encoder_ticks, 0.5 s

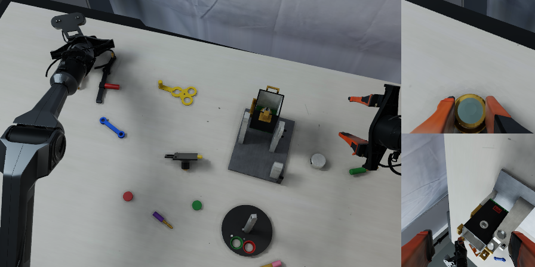R joints -11 114 -88 56 56 34, 492 -241 202, 51 58 -64, -76 -5 -65, 70. L joints 15 154 -125 35 25 -45, 653 450 24, 66 36 -66, 47 -88 -1, 27. Camera 68 -32 895, 41 10 -91, 25 -97 0
1922,3342,1043,2684,2681,2437,70,2218,3802,630,2443,2329,1531,27

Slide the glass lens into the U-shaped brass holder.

1922,3342,1043,2684,2681,2437,69,2185,3735,666,2377,2280,1522,0
